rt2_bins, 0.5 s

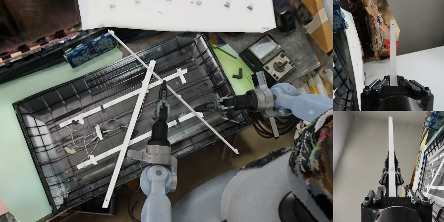R 366 -34 200, 29 94 15, 24 8 -97, 45. L 474 23 235, 83 -54 16, -24 -9 97, 18. Camera 68 232 1350, 28 -15 -95, -47 -88 0

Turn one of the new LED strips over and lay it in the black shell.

0 125 138 128 128 128 128 158 128 128 128 128 128 128 255
